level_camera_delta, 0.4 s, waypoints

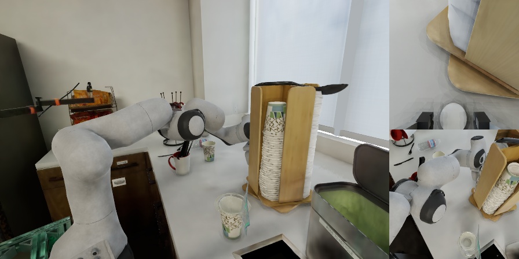R 341 489 918, 23 93 -30, -78 -1 -63, 38. Camera 519, -2 27 96, 100 6 0

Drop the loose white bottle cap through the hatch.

R502508499500500500502
